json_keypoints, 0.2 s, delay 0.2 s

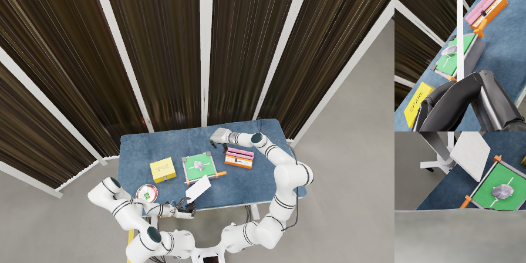R 412 -113 336, -40 13 -91, 69 69 -20, 43, tips -20 92 116, -35 127 136, -30 86 77, -42 85 60, -61 80 54. L 227 62 146, 85 -42 -33, -52 -57 -64, 8, tips 7 96 104, 32 108 137, 31 83 84, 45 84 68, 61 80 58. Camera -95 34 1296, 55 -3 -83, -10 -99 -3
{"right": {"points": [459.8, -128.6, 444.9, 389.8, -134.5, 342.6, 433.8, -90.5, 329.7], "thumb": [-20.0, 92.4, 115.6], "index": [-35.4, 127.3, 135.9], "middle": [-30.1, 86.3, 77.4], "ring": [-42.0, 85.5, 59.8], "little": [-61.0, 80.4, 53.8]}, "left": {"points": [125.3, 111.9, 185.4, 220.0, 54.3, 137.3, 234.5, 70.0, 155.1], "thumb": [7.2, 95.7, 104.3], "index": [31.8, 107.5, 136.7], "middle": [30.7, 82.9, 83.5], "ring": [44.6, 83.9, 67.6], "little": [60.8, 80.5, 57.6]}}

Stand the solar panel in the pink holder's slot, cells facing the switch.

{"right": {"points": [459.9, -128.5, 445.0, 390.2, -134.1, 342.6, 433.5, -90.8, 329.8], "thumb": [-20.0, 92.3, 115.8], "index": [-35.4, 127.5, 135.9]}, "left": {"points": [157.5, 109.2, 246.0, 243.0, 52.0, 183.4, 255.5, 65.2, 191.6], "index": [31.8, 107.4, 136.6], "little": [60.8, 80.5, 57.5]}}
